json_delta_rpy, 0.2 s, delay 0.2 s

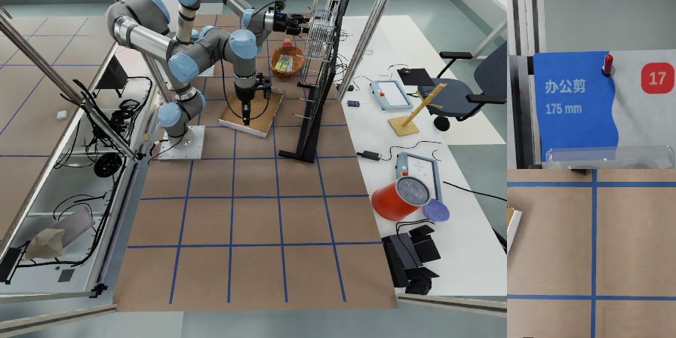R 402 -504 357, 0 0 -100, 1 -100 0, 88. L 704 -51 483, 97 -25 1, -25 -97 0, 82. Camera 433 -1113 997, -1 48 -87, 100 -1 -1

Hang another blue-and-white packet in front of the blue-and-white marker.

{"left": {"position": {"x": 2.1, "y": -0.6, "z": -0.1}, "grip": 0.48}}
